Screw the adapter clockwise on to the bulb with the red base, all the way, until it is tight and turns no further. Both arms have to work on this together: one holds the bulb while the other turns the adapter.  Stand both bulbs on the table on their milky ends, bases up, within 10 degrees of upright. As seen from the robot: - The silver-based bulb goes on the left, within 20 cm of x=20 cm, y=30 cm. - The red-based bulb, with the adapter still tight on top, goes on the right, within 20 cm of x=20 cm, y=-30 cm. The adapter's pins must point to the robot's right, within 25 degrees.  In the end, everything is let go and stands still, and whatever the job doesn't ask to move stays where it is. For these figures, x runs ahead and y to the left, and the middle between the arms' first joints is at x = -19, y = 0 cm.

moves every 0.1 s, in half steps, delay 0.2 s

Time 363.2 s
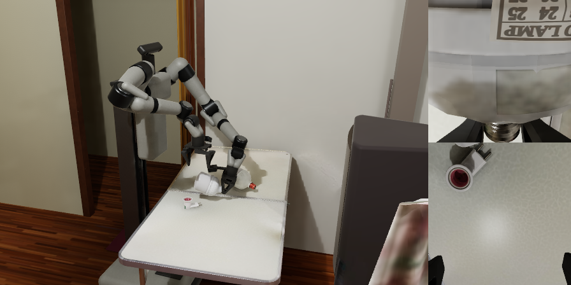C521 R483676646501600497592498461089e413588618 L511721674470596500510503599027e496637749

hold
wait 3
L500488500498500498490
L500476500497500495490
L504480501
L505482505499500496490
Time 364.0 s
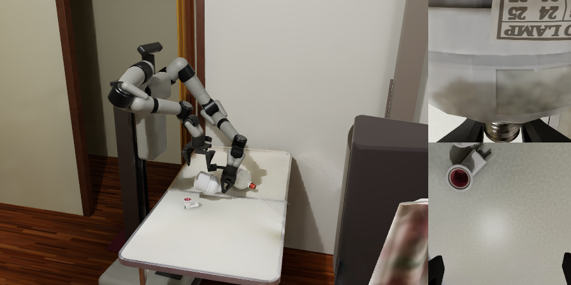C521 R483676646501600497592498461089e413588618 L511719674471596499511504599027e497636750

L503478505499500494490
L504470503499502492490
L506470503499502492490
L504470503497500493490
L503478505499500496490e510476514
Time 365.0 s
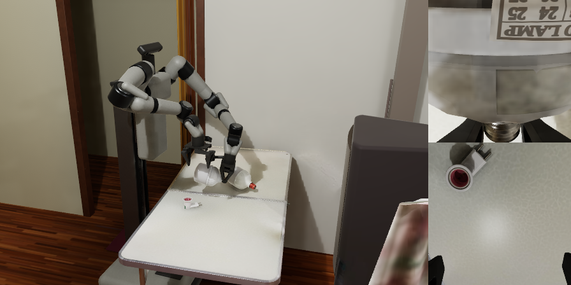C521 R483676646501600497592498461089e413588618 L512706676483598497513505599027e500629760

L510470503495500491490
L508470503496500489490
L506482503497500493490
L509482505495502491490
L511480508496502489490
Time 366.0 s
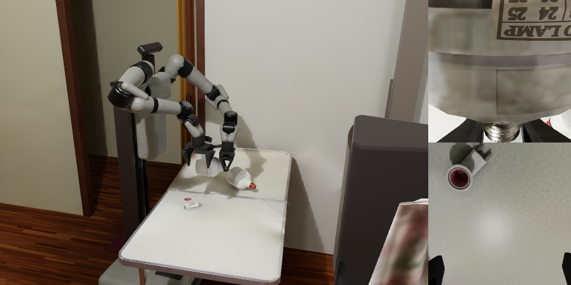C521 R483676646501600497592498461089e413588618 L515693679498600492517508598027e501621770

L515472508494502487490
L517474509494502487490
L517474511494502487490
L515474510494502487490
L515474510494502487490
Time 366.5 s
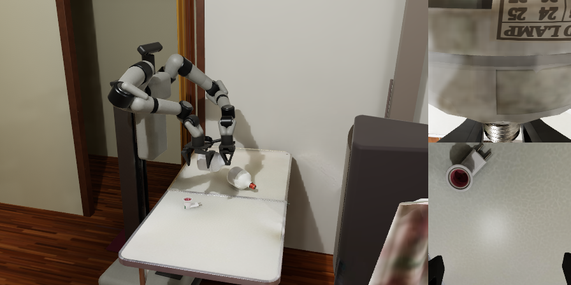C521 R483676646501600497592498461089e413588618 L517687682507599489519509598027e501617775

L517474509494502487490
L517472509494502487490
L512482504497502492490
L510482503497502492490
L511480508496502489490
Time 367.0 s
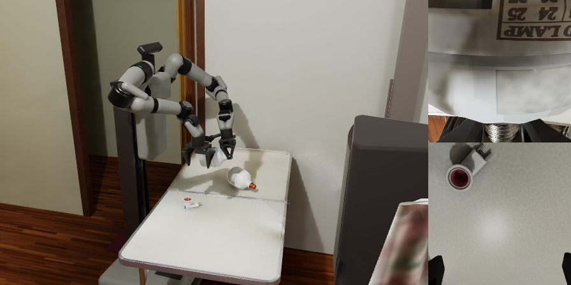C521 R483676646501600497592498461089e413588618 L520681685515598486521510597027e500612780

L515472510494502487490
L519472511494502485490
L517472509494502485490
L515472508494502487490
L515472508494502487490
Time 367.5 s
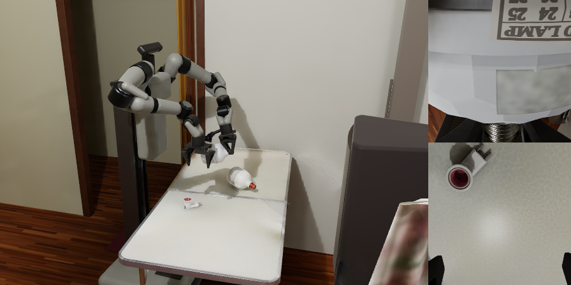C521 R483676646501600497592498461089e413588618 L522675687524596484524511597027e499608784

L517474511494502487490
L516474513494502487490
L518476515494502485490
L520476515494502485490
L518476515494502485490
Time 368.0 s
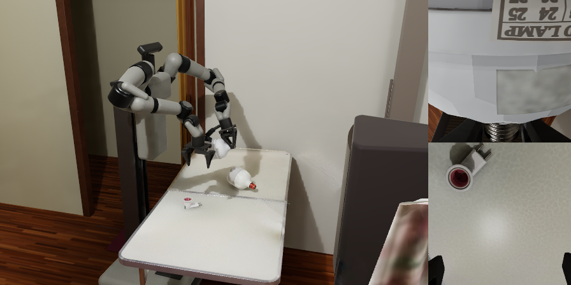C521 R483676646501600497592498461089e413588618 L524669691533592480526511596027e497604789

L518474515494502485490
L513482508496504489490
L516486513496504489490
L518488517494504487490
L521488521494504485490e483470520
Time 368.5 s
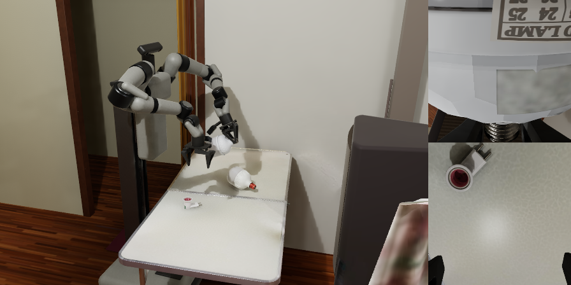C521 R483676646501600497592498461089e413588618 L527665694541588477529512595027e494599794

L521490521494502487490e483468518
L525484522494502485490
L529482522494502483490
L516488513496502489490
L514494514497502492490
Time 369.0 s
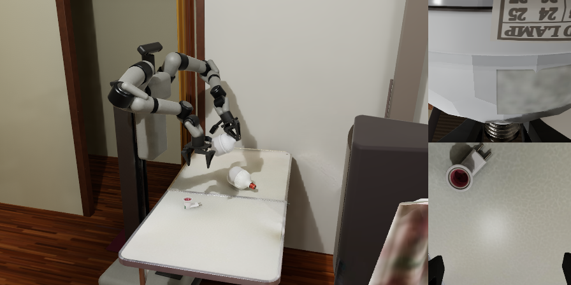C521 R483676646501600497592498461089e413588618 L532662700550582473532512594027e490594799

L516494515496504489490
L521498523494504487490e482476512
L521500523494504487490e482474510
L525492522496504485490
L533486523496502483490
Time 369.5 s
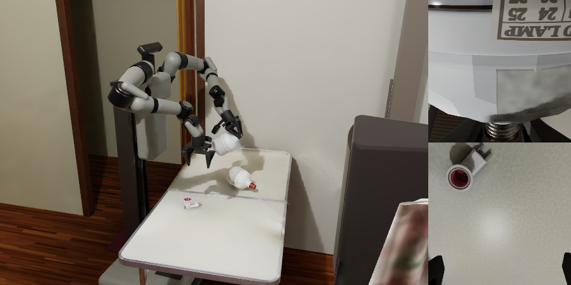C521 R483676646501600497592498461089e413588618 L533663705554578469535513593027e487590802

L525494524496502485490
L521500525496502487490
L521498523496504487490
L521500525496504489490
L521500525496504489490
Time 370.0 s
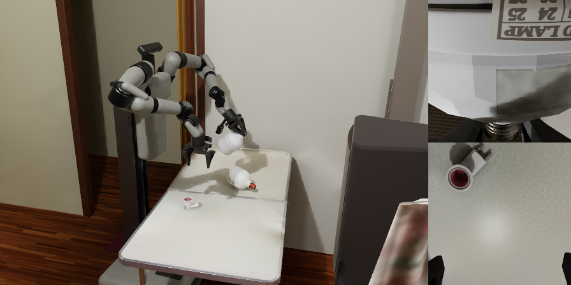C521 R483676646501600497592498461089e413588618 L540660711563570466537511592027e483587805

L522502528496502487490e487486504
L520502527496502487490e490486502
L523494522496504485490
L530484519494504483490
L523496524496504487490
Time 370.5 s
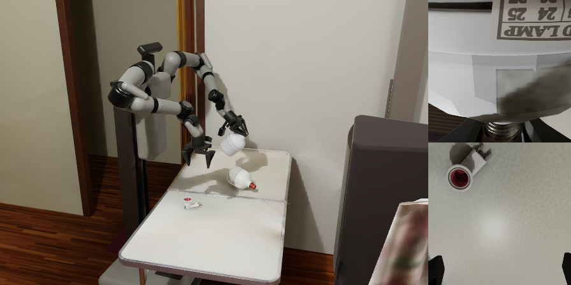C521 R483676646501600497592498461089e413588618 L543662717568563463539512591027e480585807

L520500527498504488490
L518504527498504488490
L519500525498504488490
L519502525498504488490
L517500525496504487490
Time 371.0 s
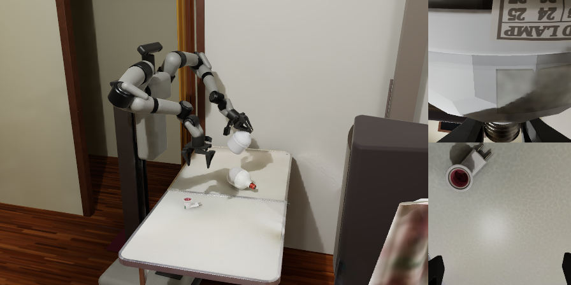C521 R483676646501600497592498461089e413588618 L549660723574554460541510590027e478585808

L517506525496504489490
L517510525498504488490
L517510525498506488490
L515510522496506487490
L517508525498504488490
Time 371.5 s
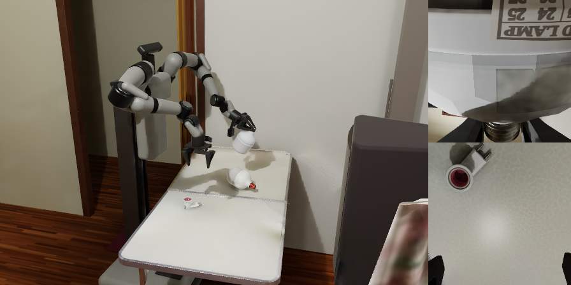C521 R483676646501600497592498461089e413588618 L553661729578545457544509589027e477586809

L515510522498504488490
L510506516498506490490
L508512513498506490490
L510516512498506488490
L512522514498506488490
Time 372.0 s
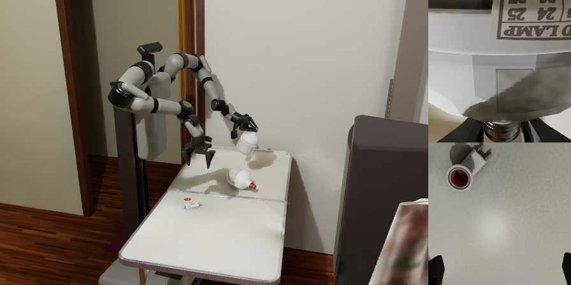C521 R483676646501600497592498461089e413588618 L557663735582536455545507589027e477589810

L511518508496508487490
L512514504494508485490
L511516506496506485490
L506516501497506492490
L506516499495506491490
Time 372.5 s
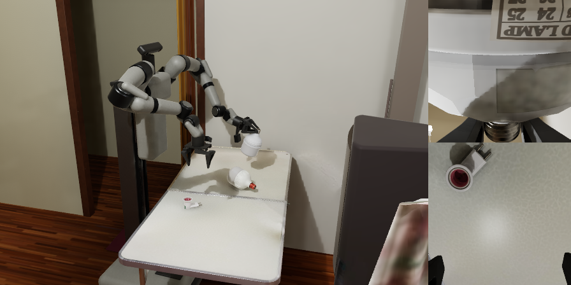C521 R483676646501600497592498461089e413588618 L560668741585526454547504588027e479595809

L508518501496508487490
L510520503496508485490
L504528503496508489490
L506524501496506489490
L506522499498506490490
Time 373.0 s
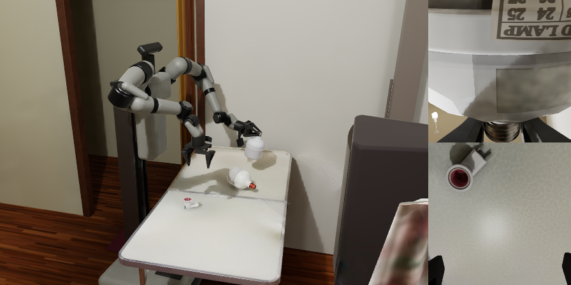C521 R483676646501600497592498461089e413588618 L563673744586518452549503587027e481602808

L504520499498506490490
L501514494497506492490e515522482
L501514494497508492490e515520480
L505510493497508492490
L510504498495504491490
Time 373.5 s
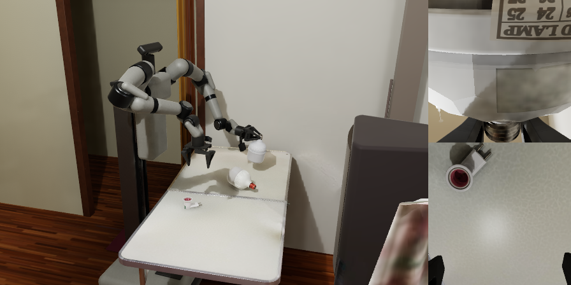C521 R483676646501600497592498461089e413588618 L563679747586512450551500586027e483609805

L505510497497504493490
L501516496497504493490
L501514496497504493490
L501508492499506494490e511514483
L499508492499506496490e511510481
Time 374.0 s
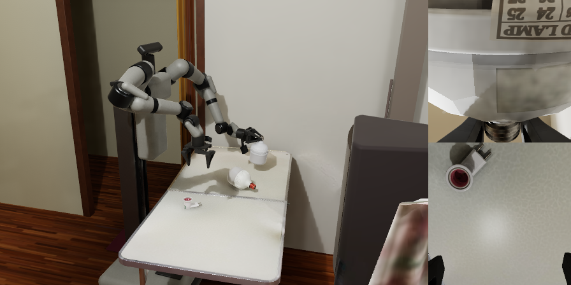C521 R483676646501600497592498461089e413588618 L566680749586505450550500587027e485614803

L503504492499506496490
L505500493497506493490
L505502495497504493490
L501506496
L497510493
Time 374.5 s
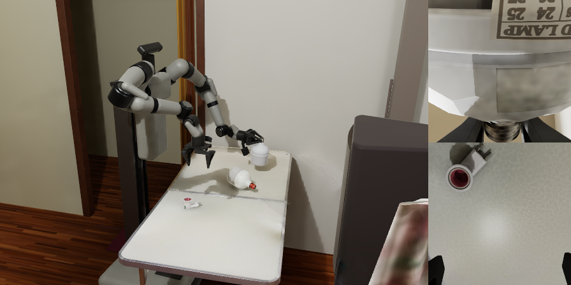C521 R483676646501600497592498461089e413588618 L567681749585501448552498585026e486617800

L501508496498504498490
L504504499499504494490e509512481
L503506496499502494490e511514479
L501508492499504496490
L503504492497504495490
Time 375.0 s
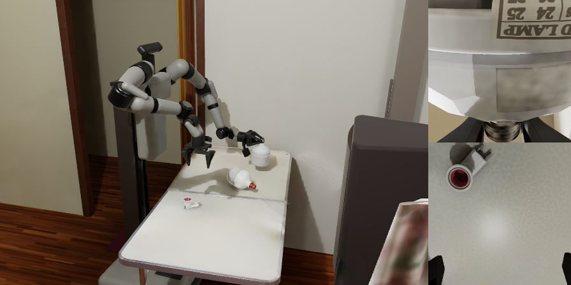C521 R483676646501600497592498461089e413588618 L567685751586500448552497585026e487620798

L503502494
L499504496
L499502492
L499500492
L499498492
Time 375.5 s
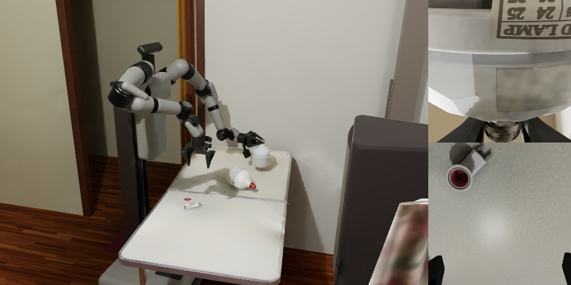C521 R483676646501600497592498461089e413588618 L568685751585498447553497585026e487621797

L499498494
hold
hold
hold
hold
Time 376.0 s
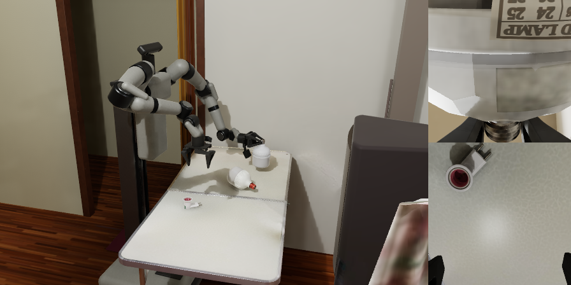C521 R483676646501600497592498461089e413588618 L568684750585497447553498585026e488622797

hold
L500506500
L500512500
L498516500
L496512499
L498508500
L500508500
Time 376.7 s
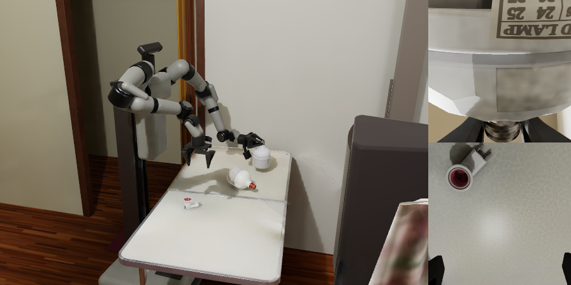C521 R483676646501600497592498461089e413588618 L568687750584497446554497584026e488624796

L500510500
L500510498
L498512500
L500510500
L500510502
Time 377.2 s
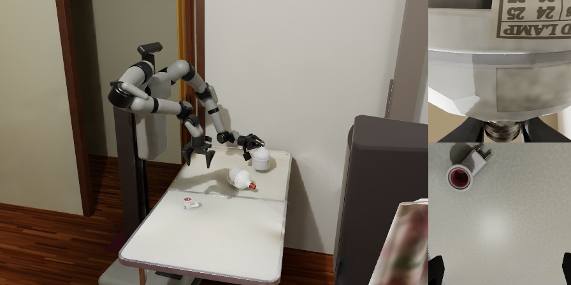C521 R483676646501600497592498461089e413588618 L568688750584497446554497584026e488626795

L500510502
L500512500e504506486
L500510500e504506486
L498510498
L500508498
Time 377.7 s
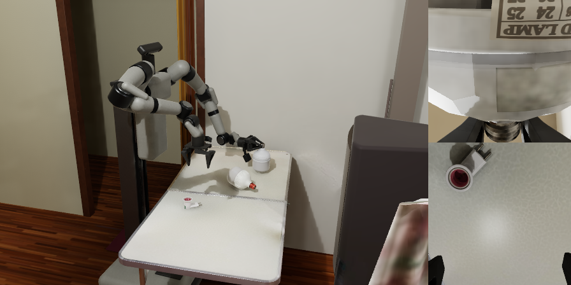C521 R483676646501600497592498461089e413588618 L567691750585497447553497585026e488628793

L500508502500500502537
L502504502500498502537
L500504502500498502533
L500504502500498502512
L500504502
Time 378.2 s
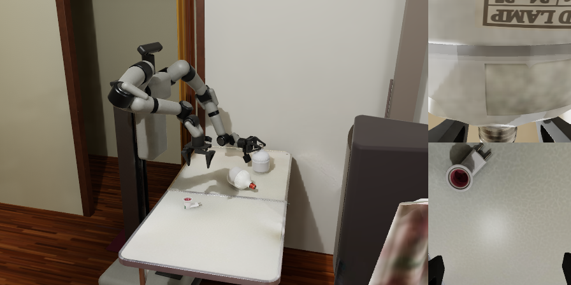C521 R483676646501600497592498461089e413588618 L568691749584496446554497584061e488628792

L499504504
L499504504
L501504504
hold
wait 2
R498502502500496500481 L491494505502500502489
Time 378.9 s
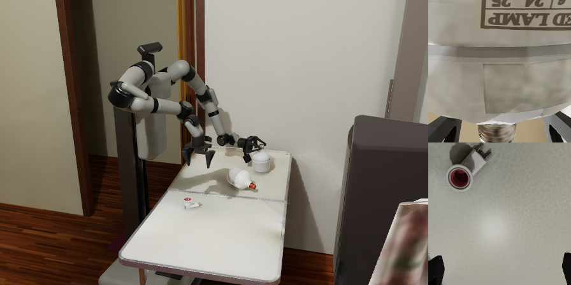C521 R483676646501600497592498461089e413588618 L568691750584496446554498584061e488628793

R498506502500492500481 L484484510504502503489
R495506503500492500491 L488486510506502503493
R494506501500492502500 L496476516506500501500
R492508501500488502500e501478508 L487476506505502505500
R492510503500486502500e501476508 L479478505507502507500
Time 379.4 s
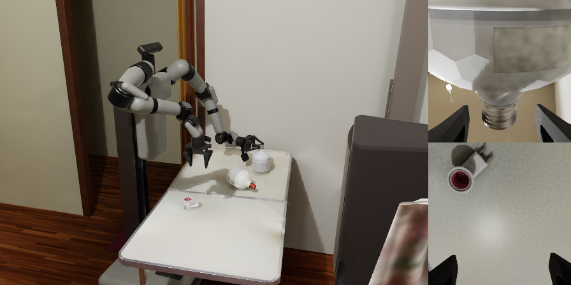C521 R483677647502600498594497466069e413588618 L565689751585499447553498585050e487623796

R502504498498488498500 L484476512509500505500
R510498501499488496500 L490478511508502503500
R498508502500484500500 L490482502509502505500
R493512503500480500500 L483484493512504512500
R492514503500478502500 L479480489514504514500
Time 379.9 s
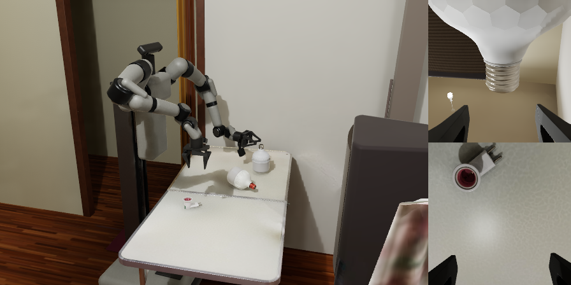C521 R482679649501600499597498478069e412585619 L561685752584507446554497584050e486613800

R490512499500482502500e501482508 L488476496511502508500
R490510497498484502500e503480508 L493486491511502508500
R500506500498484498500 L493500479512502512500e503466492
R505506507501480496500 L494502471512502514500e505466491
R497512506500480498500 L503496468510502512500
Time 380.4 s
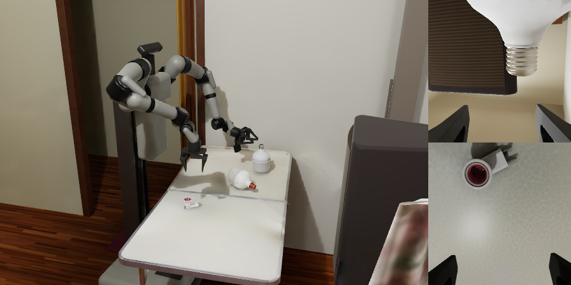C521 R479682649500600499600500494069e411583620 L556684749580523445557496582050e485603802

R496510499498486500500 L501490468507502507500
R498508500498488500500 L498498473507502509500
R496508501500484500500 L494508475510502512500
R493510503500482500500 L495506469510502512500
R494512501500482500500 L495502465510502512500
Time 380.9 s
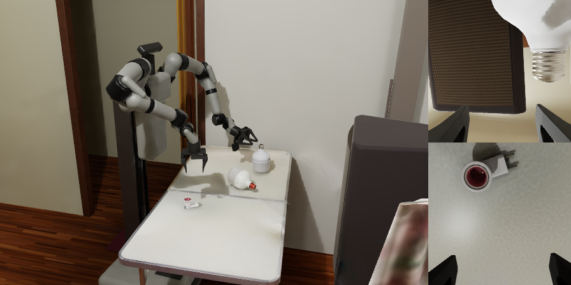C521 R478684651501600499600499508069e411582620 L555685744577536447558495581050e486597801

R494510501500484500500e507490505 L497502467508502511500
R494510501498486500500e507490505 L496502471510502512500
R502508502498484498500 L495504469510504512500
R505506507500480498500 L495502465510504512500
R497510504500482500500 L495504465510502514500
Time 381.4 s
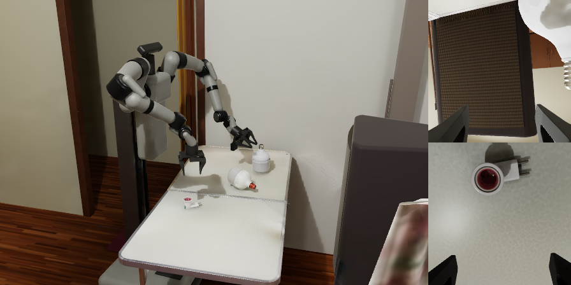C521 R476687652500600499597500522069e412582621 L554686737572548450560494580050e487593800

R495510503500484500500 L495502467508502511500
R497510504500484500500 L497502467508504511500
R497512504500482498500 L496504469510502512500
R495512505500482498500 L497500463510502512500
R493512505500482500500 L498496459510504512500
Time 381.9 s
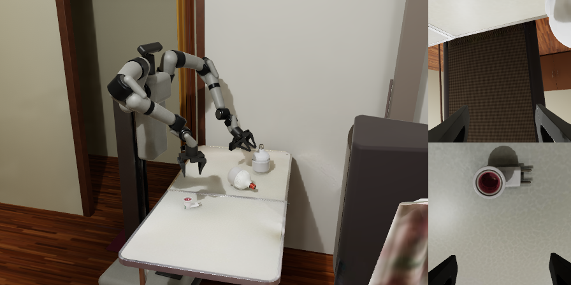C521 R476689652500600500593500537069e413582621 L552689731564561454562495578050e488591797

R497512504500484500500 L499496465509504509500
R497512504500484498500 L497498465509504509500
R495512505500482498500 L495502465510502512500
R493512507502482500500 L497500463510502512500
R495512507502482500500 L499498464509502509500
